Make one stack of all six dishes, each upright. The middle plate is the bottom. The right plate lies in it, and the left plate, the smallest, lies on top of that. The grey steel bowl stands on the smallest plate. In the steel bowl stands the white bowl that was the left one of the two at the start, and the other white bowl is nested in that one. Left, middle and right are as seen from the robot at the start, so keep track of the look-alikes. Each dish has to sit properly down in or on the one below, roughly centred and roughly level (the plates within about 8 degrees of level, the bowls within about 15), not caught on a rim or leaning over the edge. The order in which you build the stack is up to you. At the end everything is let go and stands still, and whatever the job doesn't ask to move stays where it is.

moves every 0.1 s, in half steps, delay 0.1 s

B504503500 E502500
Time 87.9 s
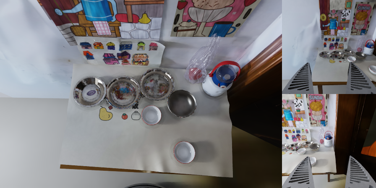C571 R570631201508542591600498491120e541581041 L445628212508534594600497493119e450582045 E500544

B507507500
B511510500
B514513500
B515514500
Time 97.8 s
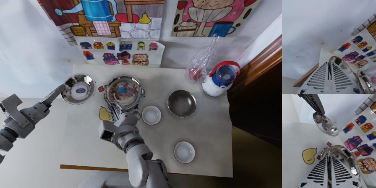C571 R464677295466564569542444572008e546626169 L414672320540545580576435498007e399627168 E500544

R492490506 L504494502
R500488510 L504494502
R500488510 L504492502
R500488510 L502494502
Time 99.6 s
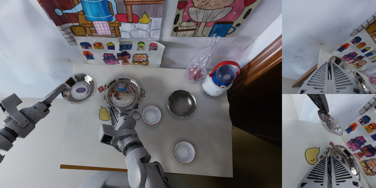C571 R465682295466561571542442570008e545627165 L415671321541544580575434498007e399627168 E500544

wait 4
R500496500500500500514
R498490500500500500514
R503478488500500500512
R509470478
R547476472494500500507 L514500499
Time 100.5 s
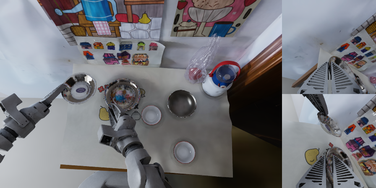C571 R465678293465560572542442569021e548626164 L415671321541544580575434498007e399627168 E500544

R581482470490502502507 L526500501
R611492469486504503500 L552504502500506500494
R625502466480502505500 L568506501502510502494
R633506470478502505500 L588504502504518502494
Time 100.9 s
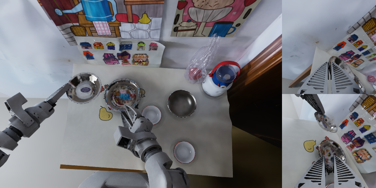C571 R486673290465565567546449573027e559623160 L425670321544543579575434494007e401627169 E500544

R631506472478504505500 L604506503508524502494
R629508472478504505500 L608506507510528504494
R629508472478502505500 L608506507510530504494
R617510475482502503500 L592504508508526504494
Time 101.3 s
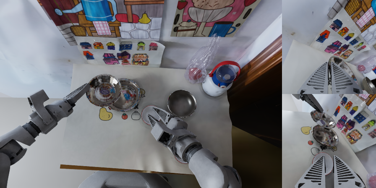C571 R513672286464572559550462578027e571617156 L449670321559538571572435475007e400626173 E500544

R603508479486502503500 L576502508506518504494
R573508481490502502500 L554502507504512502494
R553506485494500500500 L542502504502508502494
R521506487 L520504503
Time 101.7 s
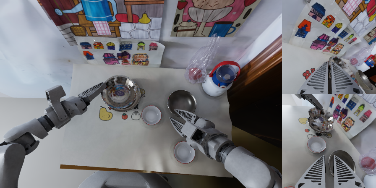C571 R530672283464576555552467579027e578612154 L462670321566537565569437465007e400624179 E500544

R506504492 L506504504
R496504494 L500506502
R496502496 L500506502
R496502496 L500506502
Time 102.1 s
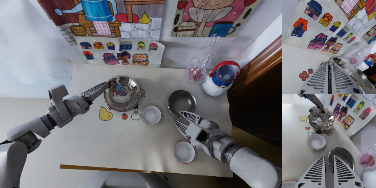C571 R531672283464576554551467579027e579611154 L463670321566537565569437465007e400624180 E500544

R494502496 L500506502
R496500496 L500504500
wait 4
R498522508 L500518498502500498494
R495540516 L502532498
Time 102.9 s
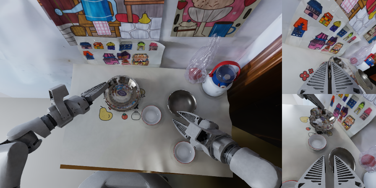C571 R530674282463576553551469580027e578612155 L463671322566536566569437464007e401624180 E500544

R495544526 L502538496500500498494
R497538530502502500500 L500534498500500496494
R499528524 L498524500
R499518518 L498516502
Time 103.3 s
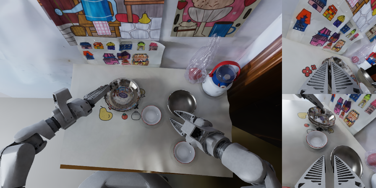C571 R529682286463576553552469580027e575614157 L464678321567535566568436465007e400623180 E500544

R501510512502500498474 L498506502
R502504508500500498474
R502500506500500498493
R502500504502500500495
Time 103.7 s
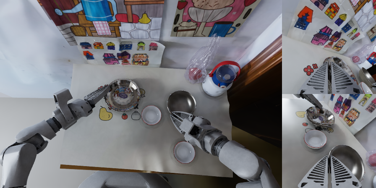C571 R529683287463576553552469580006e574615158 L463679321567535566568436465007e400623181 E500544

R502502504502500500495
R502502504500500498495
R504502504
hold
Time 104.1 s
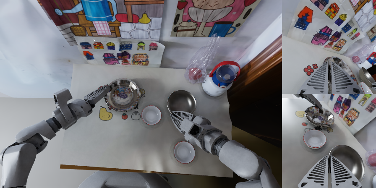C571 R529683287464576553552469580006e574615158 L463679321567535566568436465007e400623181 E500544

hold
hold
R496486500 L500496500500500500515
R492470502 L500492500500500500515
R470450509 L486482493500500500513
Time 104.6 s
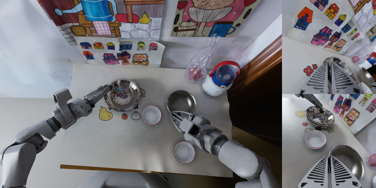C571 R528681287464577553551469580006e573615160 L463677321567534566568436464018e400623180 E500544

R449438514500498502495 L469476483
R407446518498496502495 L438468469502496498500
R383456524498496502495 L418466454506494496500
R363460531498494504495 L409474444506492496500
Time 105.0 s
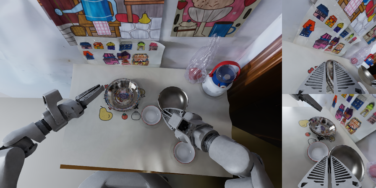C571 R512673289462578550550471582006e569616167 L452670317566532569568437464020e396624173 E500544

R360468535498494504495 L409480442506492496500
R358476537500494504495 L430486453504494496500
R362482537500494504495 L450492466
R379488532 L477494483
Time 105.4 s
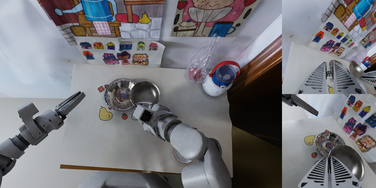C571 R484671293458578547546474585006e556618179 L437666309563528573569437465020e392626162 E500544

R397488529500498502495 L494500492
R423492522 L502500496
R443492517
R472496509
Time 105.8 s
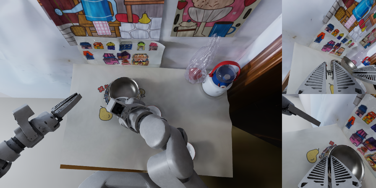C571 R467670297457578546545475585006e545618187 L436666308563528573569437465020e391626161 E500544

R490496504
R502498504
R502500504
hold
